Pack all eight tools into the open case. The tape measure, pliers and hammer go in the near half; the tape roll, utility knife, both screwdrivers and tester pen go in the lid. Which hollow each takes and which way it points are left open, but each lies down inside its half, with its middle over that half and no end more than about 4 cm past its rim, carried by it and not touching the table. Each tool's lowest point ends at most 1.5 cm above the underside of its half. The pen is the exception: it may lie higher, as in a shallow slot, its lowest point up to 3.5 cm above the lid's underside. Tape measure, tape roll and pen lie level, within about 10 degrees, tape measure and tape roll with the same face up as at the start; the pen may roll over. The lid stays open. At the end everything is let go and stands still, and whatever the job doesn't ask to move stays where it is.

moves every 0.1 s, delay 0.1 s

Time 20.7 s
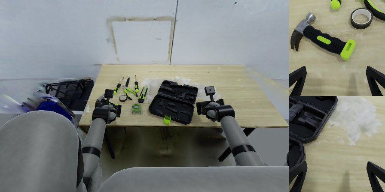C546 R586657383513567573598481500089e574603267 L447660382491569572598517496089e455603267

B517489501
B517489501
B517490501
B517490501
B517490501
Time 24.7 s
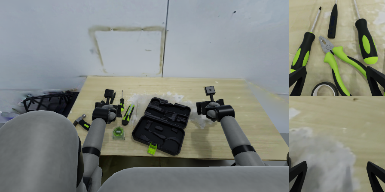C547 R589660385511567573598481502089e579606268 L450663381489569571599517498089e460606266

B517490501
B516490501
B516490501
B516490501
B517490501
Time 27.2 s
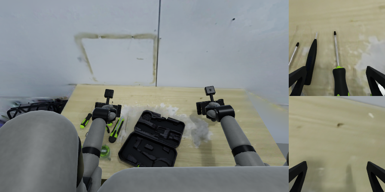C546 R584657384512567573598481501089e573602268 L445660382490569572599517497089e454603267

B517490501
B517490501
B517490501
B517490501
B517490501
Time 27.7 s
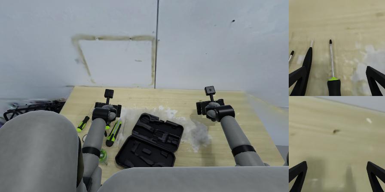C546 R587660384513567573598481501089e576605268 L449662383491569572598517497089e457605268

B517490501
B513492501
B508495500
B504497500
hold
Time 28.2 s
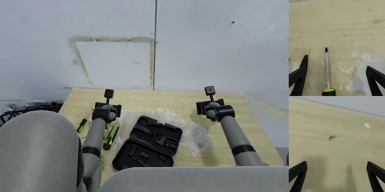C545 R589655386512567573598481501089e578601269 L450658384490569572599517497089e459601268

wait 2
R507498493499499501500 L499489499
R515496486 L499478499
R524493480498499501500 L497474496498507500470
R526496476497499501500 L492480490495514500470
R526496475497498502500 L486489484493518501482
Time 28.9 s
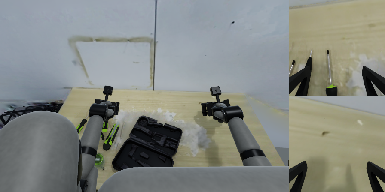C546 R593656374510568572598482503089e580604257 L447654374494571570598517491068e452603259

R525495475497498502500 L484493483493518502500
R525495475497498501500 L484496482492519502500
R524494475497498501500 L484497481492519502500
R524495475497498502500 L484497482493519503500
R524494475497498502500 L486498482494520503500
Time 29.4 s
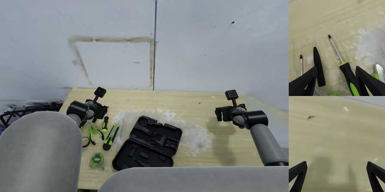C546 R603654364508572569599485505089e585604248 L437653370514580559589516457058e429594259

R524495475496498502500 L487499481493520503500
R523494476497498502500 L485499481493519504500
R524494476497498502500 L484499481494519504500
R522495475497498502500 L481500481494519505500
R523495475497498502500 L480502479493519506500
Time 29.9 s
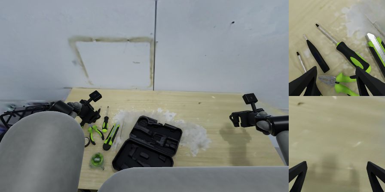C546 R616650352503575566599489508089e591601239 L432652361528586543568514428058e417582257

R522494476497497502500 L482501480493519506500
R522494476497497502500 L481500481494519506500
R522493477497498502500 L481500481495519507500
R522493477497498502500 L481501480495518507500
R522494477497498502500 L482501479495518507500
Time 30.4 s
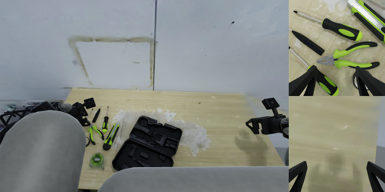C546 R628646340498578563599493511089e596596231 L424652352530592525539512409058e411571256

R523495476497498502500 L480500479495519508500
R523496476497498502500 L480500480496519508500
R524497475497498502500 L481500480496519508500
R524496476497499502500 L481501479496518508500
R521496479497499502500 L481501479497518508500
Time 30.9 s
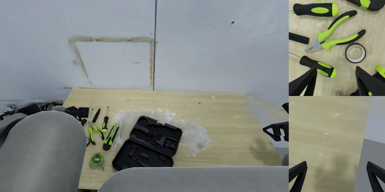C546 R639642330494580560599496515089e600592226 L416652343524597510506509401058e407564256

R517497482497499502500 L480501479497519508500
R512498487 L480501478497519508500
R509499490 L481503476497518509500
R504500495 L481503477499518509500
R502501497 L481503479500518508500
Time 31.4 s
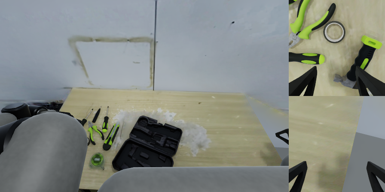C546 R646641323492582557599498516089e602589223 L406652333511599501473504404058e405558255

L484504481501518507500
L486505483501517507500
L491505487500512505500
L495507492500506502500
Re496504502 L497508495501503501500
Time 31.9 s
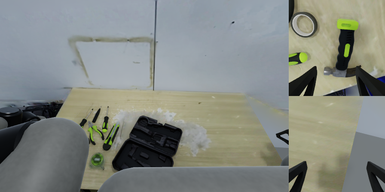C546 R646641323492582557599499516089e602589223 L399654325500600500449500414058e404553254

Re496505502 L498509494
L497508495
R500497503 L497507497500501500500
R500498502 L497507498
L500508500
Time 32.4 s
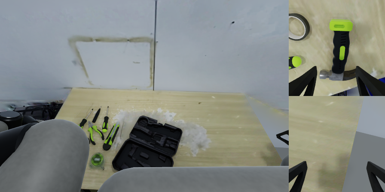C546 R646641322491582557599499516089e601590223 L397657323499600500447499415058e404555254

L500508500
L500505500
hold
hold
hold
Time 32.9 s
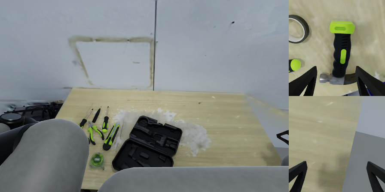C546 R646641322491582557599499516089e601590223 L398659323500600500447500415058e405559254

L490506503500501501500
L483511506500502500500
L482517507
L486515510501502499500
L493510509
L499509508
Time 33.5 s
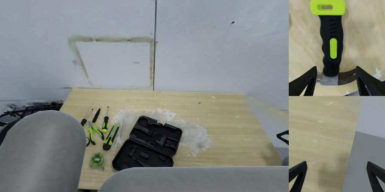C546 R646641322491582557599499516089e601590223 L389666324499600499445498417058e410569257

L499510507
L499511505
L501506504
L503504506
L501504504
